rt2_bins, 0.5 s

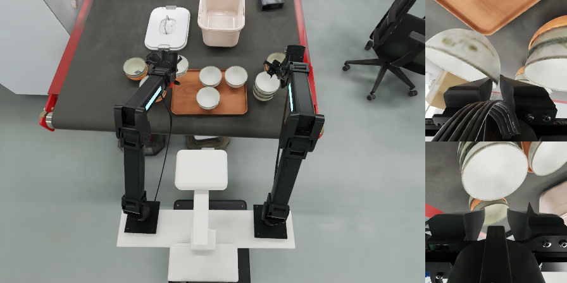R 588 -288 168, 62 5 -78, 35 88 33, 34. L 620 206 133, 69 27 -67, -60 73 -33, 11. Camera -42 -40 937, 36 2 -93, 4 -100 -1

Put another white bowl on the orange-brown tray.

0 120 107 114 129 133 134 146 124 110 106 128 128 129 255
